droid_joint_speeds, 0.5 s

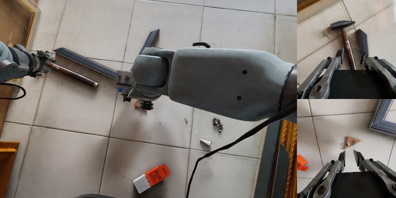R joints 0 85 -90 64 46 -41 -26, 373 46 51, -7 8 -99, 100 6 -6, 26. L joints 49 -43 8 -71 -124 8 -44, 459 429 55, 32 7 -95, 85 -47 25, 36. Camera 248 0 737, 20 6 -98, 17 -99 -2

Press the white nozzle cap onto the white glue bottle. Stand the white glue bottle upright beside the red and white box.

[0.22, 0.01, -0.29, -0.04, 1.10, 0.00, 0.40, 0.46, 0.23, 0.10, 0.07, -0.35, 0.34, 0.08, 0.32, 0.73]
